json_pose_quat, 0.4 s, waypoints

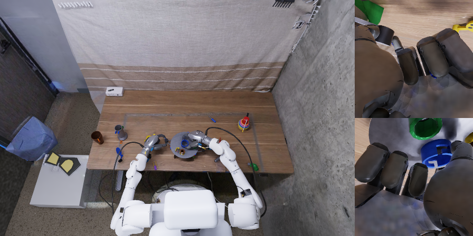R 507 -5 99, -12 50 -86, -97 -23 0, 50, tips -54 -135 234, -55 -196 235, -22 -142 136, 2 -144 130, 17 -149 127. L 543 138 69, 19 -68 -71, 96 27 0, 21, tips -71 155 213, -71 188 216, -40 150 120, -16 154 117, 1 158 112. Camera -108 40 1402, 54 1 -84, -1 -100 -2
{"right": {"position": [0.507, -0.005, 0.099], "rotation": [0.167, -0.757, 0.597, 0.209], "gripper": 0.050, "thumb": [-0.054, -0.135, 0.234], "index": [-0.055, -0.196, 0.235], "middle": [-0.022, -0.142, 0.136], "ring": [0.002, -0.144, 0.130], "little": [0.017, -0.149, 0.127]}, "left": {"position": [0.543, 0.138, 0.069], "rotation": [0.302, 0.557, 0.738, -0.231], "gripper": 0.021, "thumb": [-0.071, 0.155, 0.213], "index": [-0.071, 0.188, 0.216], "middle": [-0.040, 0.150, 0.120], "ring": [-0.016, 0.154, 0.117], "little": [0.001, 0.158, 0.112]}}

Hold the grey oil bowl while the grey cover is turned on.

{"right": {"position": [0.509, -0.007, 0.099], "rotation": [0.167, -0.755, 0.598, 0.211], "gripper": 0.078, "thumb": [-0.060, -0.122, 0.234], "index": [-0.060, -0.209, 0.235]}, "left": {"position": [0.542, 0.138, 0.069], "rotation": [0.303, 0.559, 0.735, -0.234], "gripper": 0.048, "thumb": [-0.077, 0.142, 0.216], "index": [-0.074, 0.195, 0.217]}}
